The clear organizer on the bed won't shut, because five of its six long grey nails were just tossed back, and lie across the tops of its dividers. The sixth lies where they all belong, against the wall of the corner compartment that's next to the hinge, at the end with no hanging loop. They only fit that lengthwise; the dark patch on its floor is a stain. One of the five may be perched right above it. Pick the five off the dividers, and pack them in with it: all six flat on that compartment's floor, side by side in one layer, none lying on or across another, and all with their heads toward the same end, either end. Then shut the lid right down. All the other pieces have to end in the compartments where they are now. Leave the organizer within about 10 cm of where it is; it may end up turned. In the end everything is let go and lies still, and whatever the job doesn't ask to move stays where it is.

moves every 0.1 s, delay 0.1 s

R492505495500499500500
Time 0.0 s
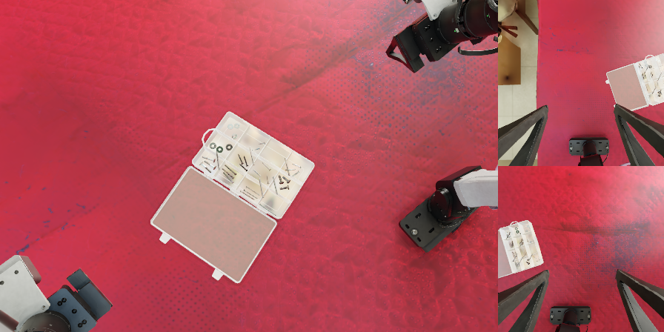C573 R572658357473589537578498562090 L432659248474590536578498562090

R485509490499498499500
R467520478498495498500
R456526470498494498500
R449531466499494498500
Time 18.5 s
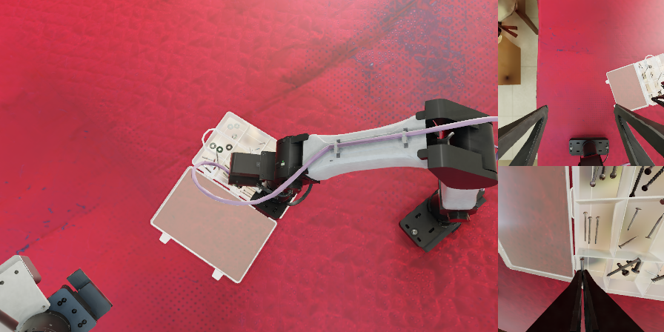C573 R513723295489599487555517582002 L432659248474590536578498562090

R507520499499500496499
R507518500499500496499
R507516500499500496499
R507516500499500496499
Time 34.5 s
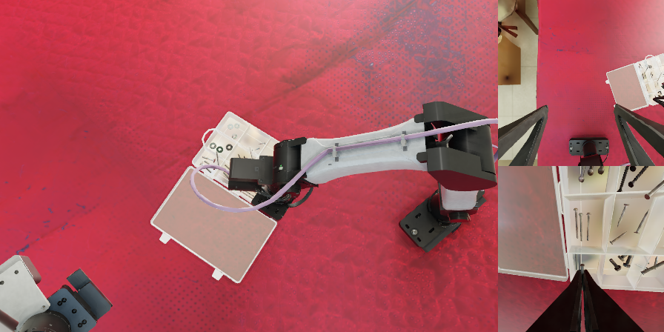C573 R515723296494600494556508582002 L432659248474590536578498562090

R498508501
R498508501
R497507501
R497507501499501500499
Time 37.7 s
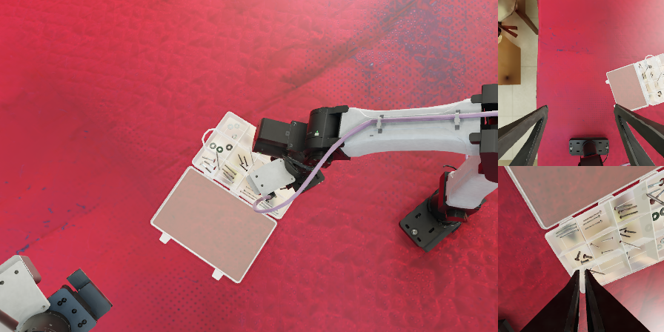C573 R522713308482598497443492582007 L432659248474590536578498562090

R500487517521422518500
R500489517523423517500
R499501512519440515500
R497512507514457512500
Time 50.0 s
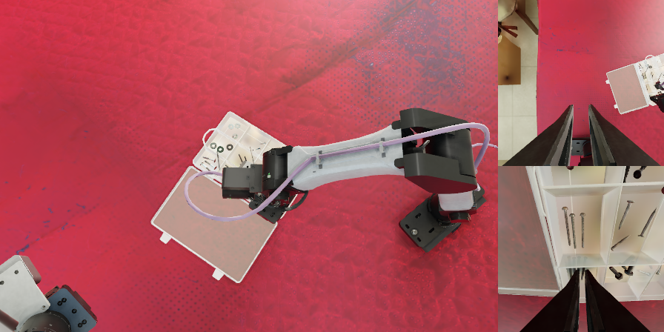C573 R516728297502600500558499582007 L432659248474590536578498562020

R500461500 L534525539494507493500
R497443500 L543536550491508490500
R509431514502502505500 L547541557490507489500
R526428527505503506500 L546541559490506488500
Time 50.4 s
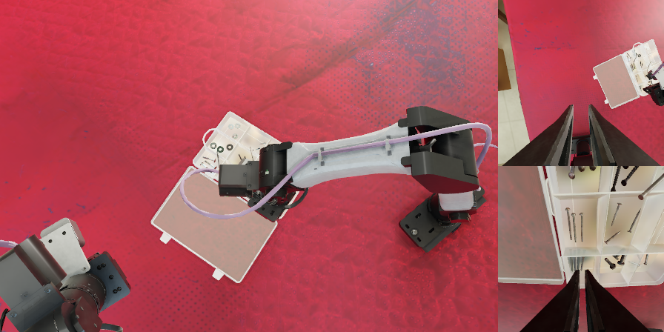C573 R515721297503600500557498582007 L446666261487593533586495550020

R546433543508506507500 L545540558492505489500
R556442555510507506500 L546538560493505489500
R560449559511507506500 L548533563495506489500
R558451558511505507500 L550531565497507487500
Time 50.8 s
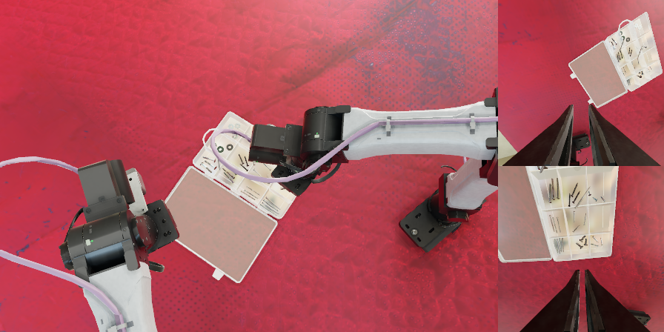C573 R527701309494600507564498577007 L462681280501598521591490541020

R556451557511504508500 L552533565497508486500
R556451556511503508500 L554534563496508485500
R556452555512503508500 L556534563496509484500
R556454553511502508500 L557535561496510483500
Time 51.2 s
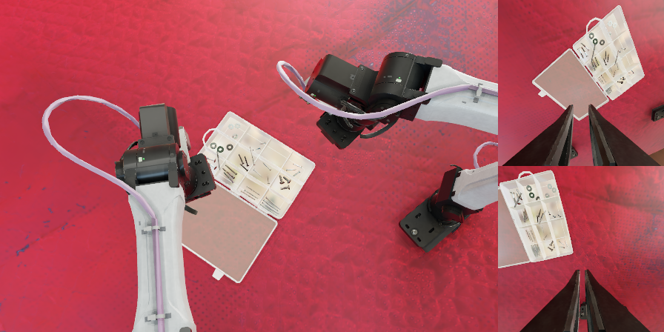C573 R544685329485597519573498569007 L479693302516598515593480531020

R546461543509500506500 L557537557496510483500
R534466533508497506500 L557538553495511483500
R515475516505494505500 L543538531494508487500
R503482505503493505500 L529538509494505491500
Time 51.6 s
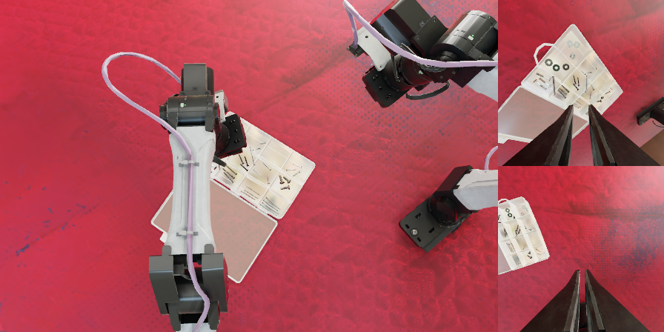C573 R561676344484594529578494562007 L495706325531594513592467520020

R498486500502494505500 L515530490493502495500
R497486500502496505500 L507522494496500497500
R497486501503497505500 L505510499
R497486501503498505500 L504504500
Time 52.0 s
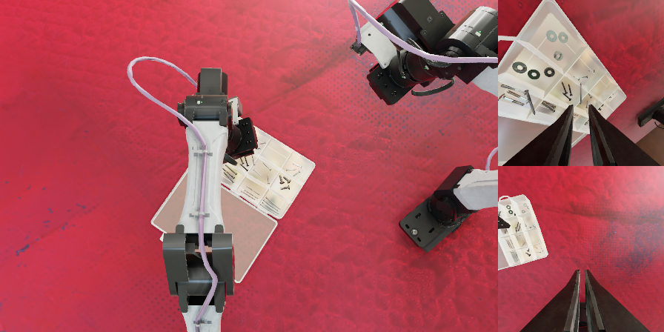C573 R561675344482594528575494565007 L500716324535593506591464519020

R498488501503499504500 L504502498
R499492501502499503500 L504502497
R499497501 L504501496
L504501496
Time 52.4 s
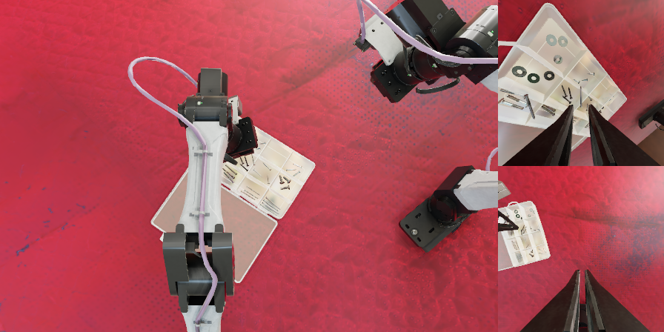C573 R561672344479593530575496567007 L500716325535593508591464519020

L503501496
L502501496
L501500497
L501500498
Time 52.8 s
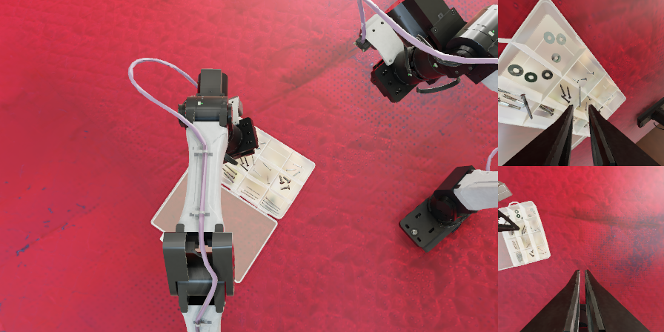C573 R561672344478593530574496567007 L501716325537593507591463519020

hold
hold
hold
hold
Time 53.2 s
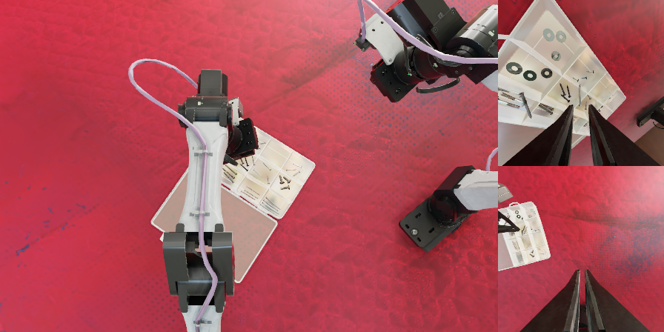C573 R561672344478593530574496567007 L501716324537593506591463520020

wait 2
L501503501
L503507501
L504511501
L505514500
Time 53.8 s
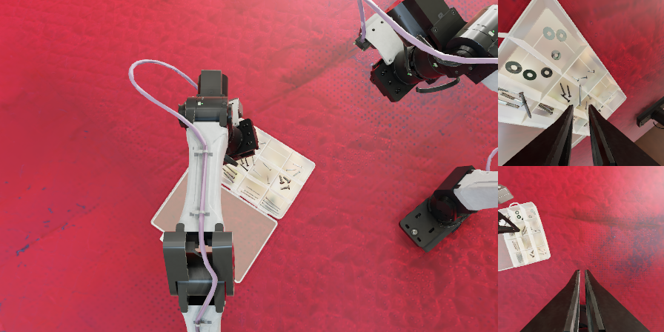C573 R561672344478593531574496567007 L501717324537593506591463520020

L506513502
L505510503
L504507504503500500500
L502507504
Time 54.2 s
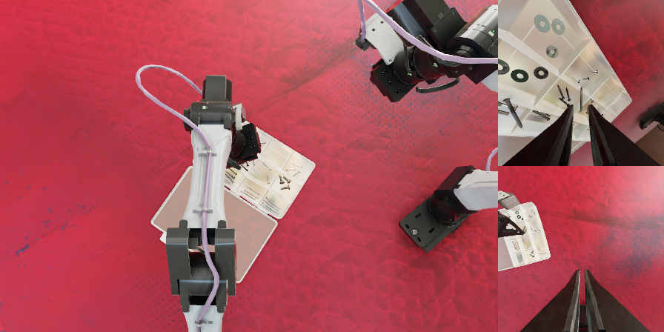C573 R561672344478593531574496567007 L503721323537593504591463520020

L501507504
L501506504503500500500
L501505503
L501503502
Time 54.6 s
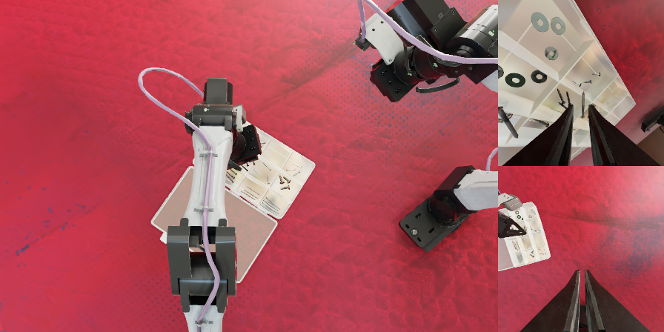C573 R561672344478593531574496567007 L503723323537593505591463520020

L501499504
L501499503
L501499502
L501499502
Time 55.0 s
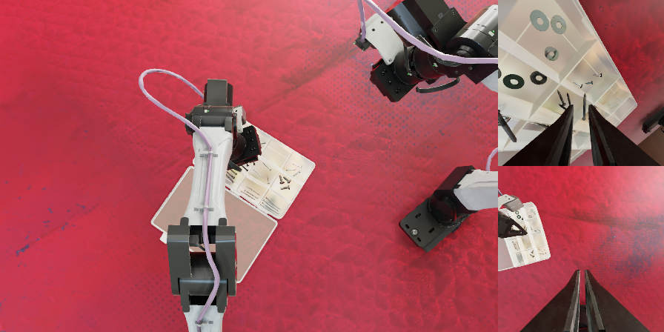C573 R561672344478593531574496567007 L503724324537593505591463520020

L501498502
L501498501
hold
hold
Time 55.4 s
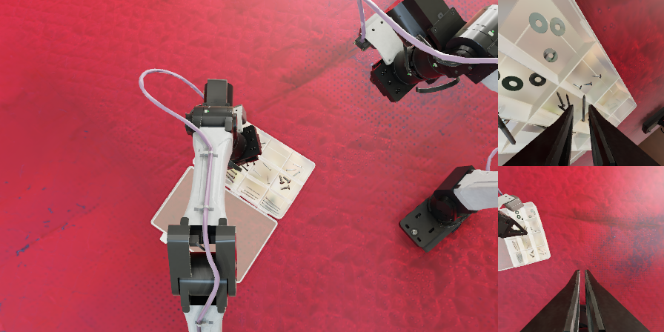C573 R561672345478593530574496567007 L503725324537593506590462520020

hold
hold
hold
hold
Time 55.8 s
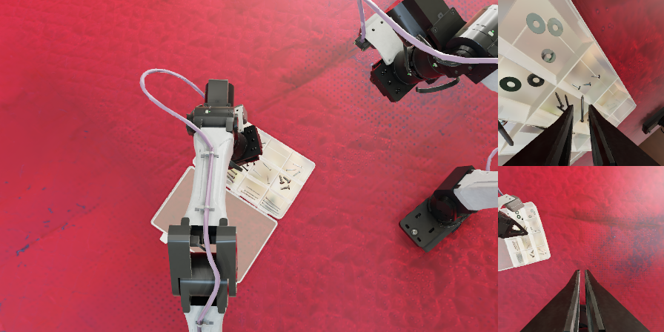C573 R561672345478593530574496567007 L503725324537593507591462520020

hold
L498499500
L498499500
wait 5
L499499500500500500480
L500499500500501500480
L500500499500501500494
hold
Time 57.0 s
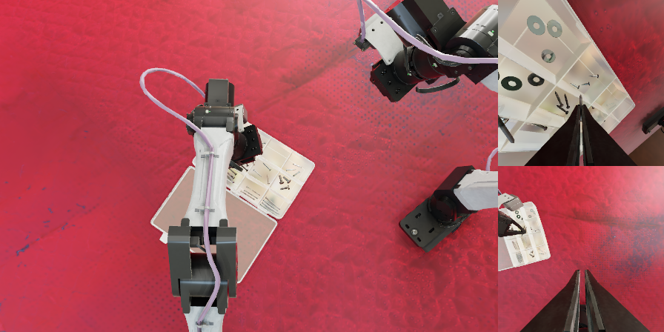C573 R561672344478593530574496567007 L503724324537593507591463519002

hold
hold
L500492500
L501482500
L502467498503508501498
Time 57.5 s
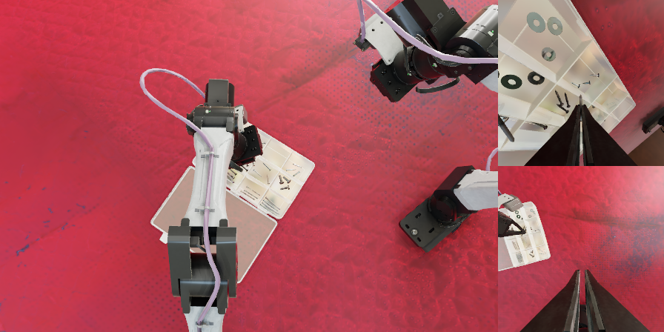C573 R561672344478593530574496567007 L503723323537593506591463520002

L503455496507516503498
L506465487513534507498
L510477479518549511498
L512491475520560514498
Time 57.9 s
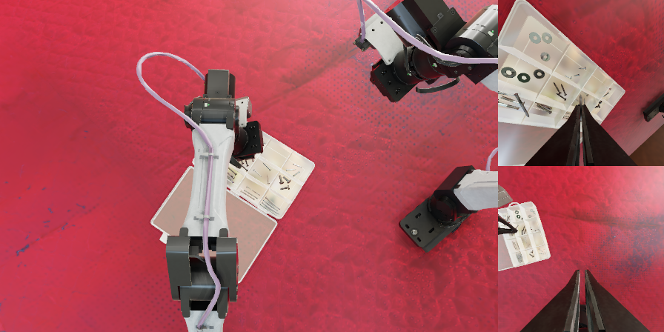C573 R561672344478593530574496567007 L504713322535594507594465501002

L512500478522566515498
L510503484523569515498
L508503486523571515498
L508500488522572515498
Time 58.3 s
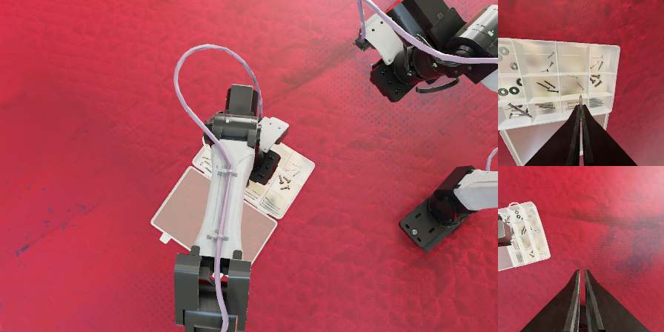C573 R561672344478593530574496567007 L509712312526597504578481440002

L509499488520572515498
L510499487518573515498
L510500486516573515498
L509502485514574515498
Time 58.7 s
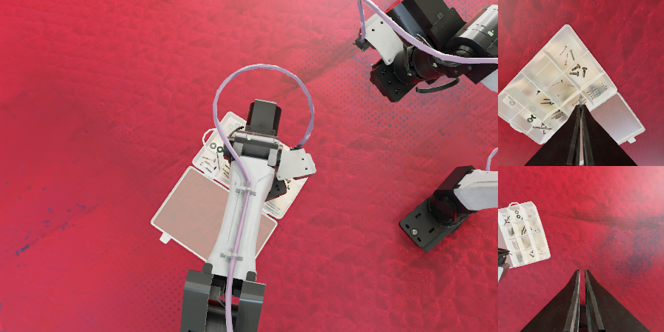C573 R561672344478593530574496567007 L512712305516599506521502402002

L509503485512574516498
L506514491509556512498
L503525496506538508498
L500528502504521504498
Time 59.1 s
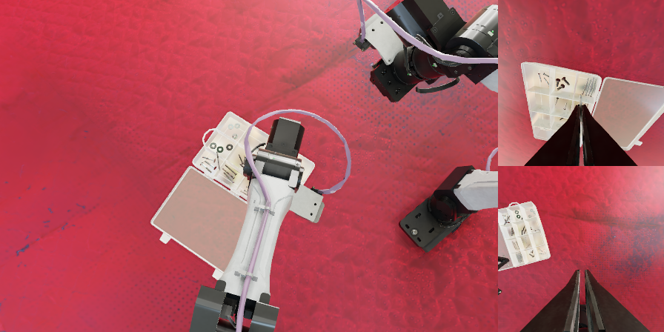C573 R561672344478593530574496567007 L516713299507599507457510410002

L499525505503511502498
L501516507503506501498
L501512506502503500498
L501511503
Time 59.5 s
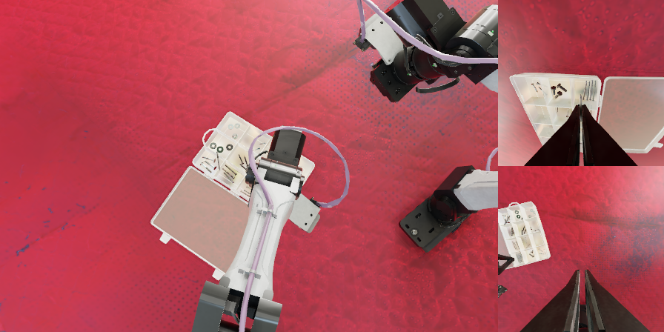C573 R561672344478593530574496567007 L516718299505599510446511417002

L501511501
L501510499
L500510499
L500510498
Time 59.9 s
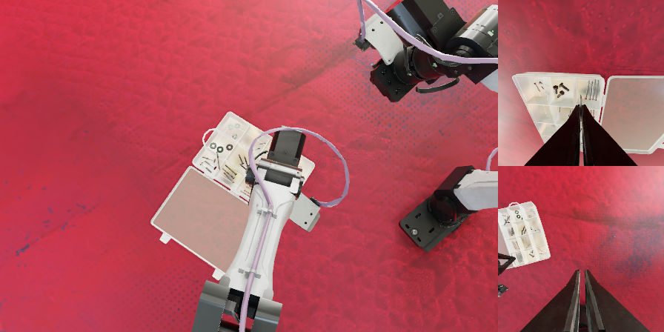C573 R561672344478593530574496567007 L516718300506599512445513418002

L500509499
L500508498
L500506498
L501502499
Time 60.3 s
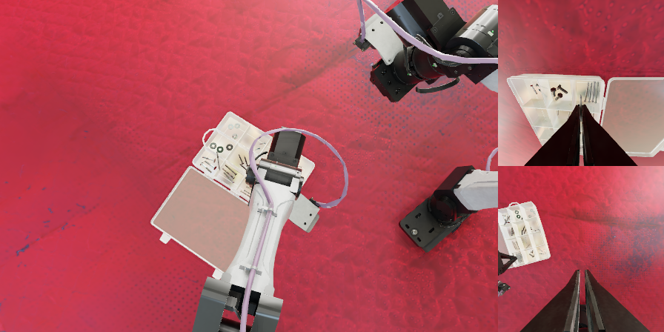C573 R561672344478593530574496567007 L516720299505599511444512418002

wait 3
L501501500499501500498
L501503500
L501507501499503500498
L502508501499505500498
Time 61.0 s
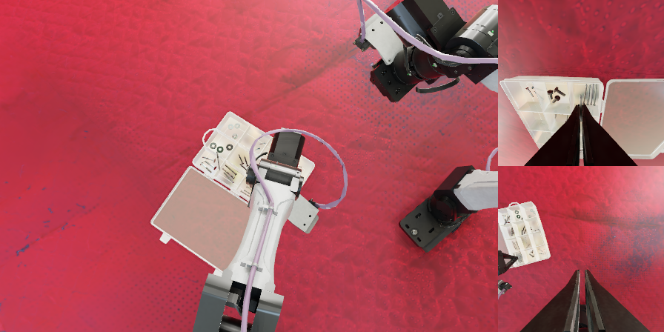C573 R561672344478593530574496567007 L516722299505599509444510418002

L502510502499504500498
L502510502499503500498
L502507502
L502505503
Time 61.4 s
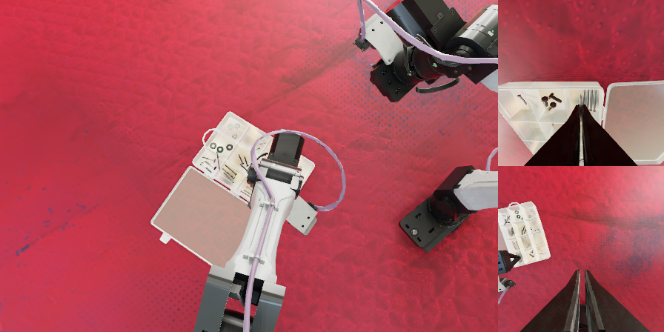C573 R561672344478593530574496567007 L516725299504600507441508419002

L502505503500501500498
L502506502
L501507502
L501505503
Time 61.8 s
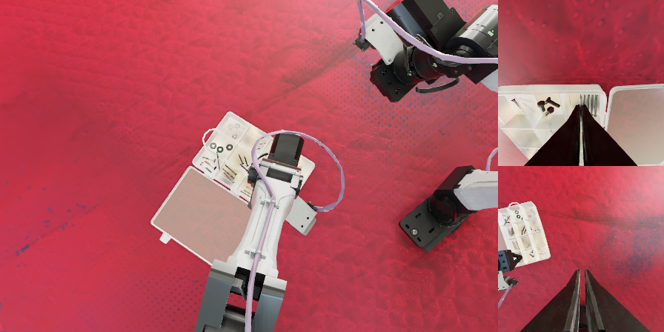C573 R561672344478593530574496567007 L516728299504600506441507420002

L501502503
L501501502
hold
hold
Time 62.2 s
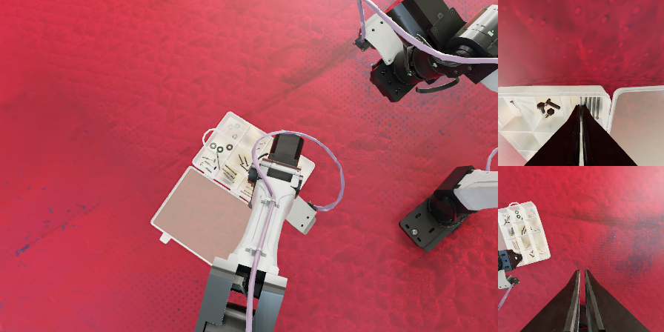C573 R561672344478593530574496567007 L516729299504600506441508420002

hold
hold
L500500499499500500514
L500500499499500500506
hold
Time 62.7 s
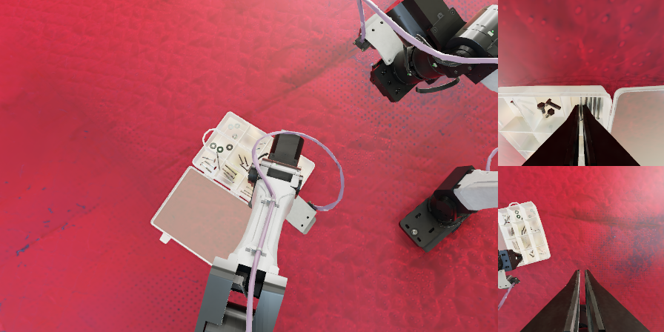C573 R561672344478593530574496567007 L516729300504600507441508420007

hold
hold
hold
hold
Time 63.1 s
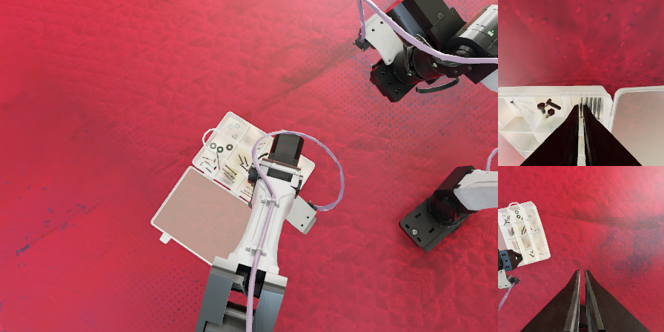C573 R561672344478593530574496567007 L516729300504600507441508420006

L500489499
L500479500
L500460500
L501445501
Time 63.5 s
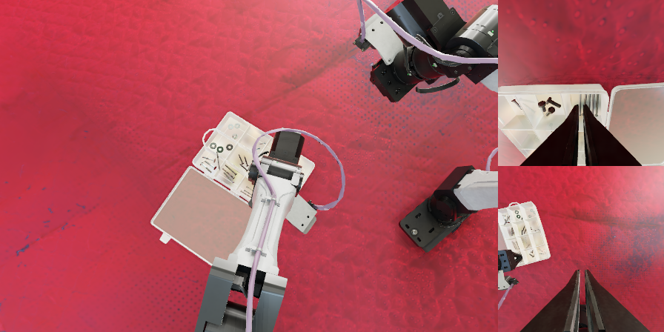C573 R561672344478593530574496567007 L516727299504600505441506420006

L491446506500480495500
L481452510499460491500
L472466513495441487500
L467476516493430486500
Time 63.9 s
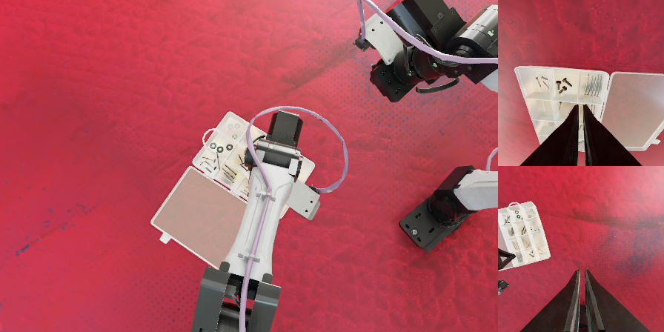C573 R561672344478593530574496567007 L514715303507600504457507410006

L470483518490426485500
L475492518487425484500
L476497517484424484500
L475497517482424484500
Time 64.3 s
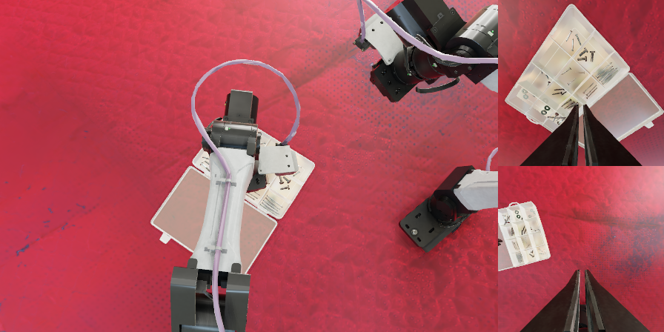C573 R561672344478593530574496567007 L502710310517598505526500403006

L475494518481423484500
L475493519479423484500
L475494518477424484500
L475496518474425484500
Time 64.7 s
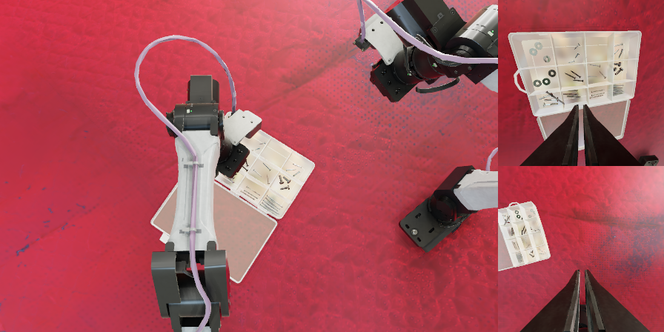C573 R561672344478593530574496567007 L492710318528596505583479448006

L481508510478442487500
L488520503483459490500
L496523495488476494500
L499520499494486497500
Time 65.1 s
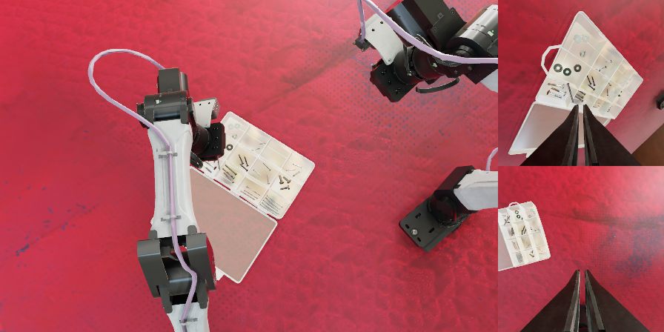C573 R561672344478593530574496567007 L485712322535593504594465499006

L500513505499492498500
L499507507502495499500
L498503507502497500500
L498502505502497500500
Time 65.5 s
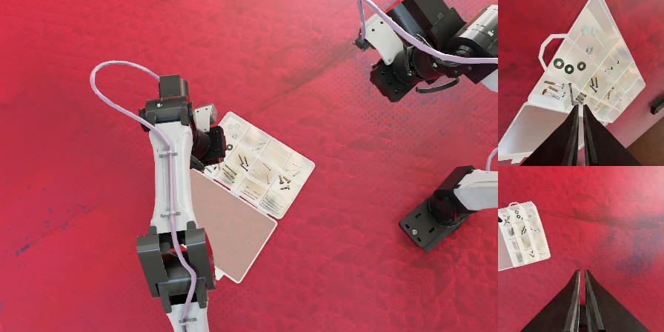C573 R561672344478593530574496567007 L486717320538593502592462510006

L498500505502497500500
L498501505502497500500
L498499504
L498498502
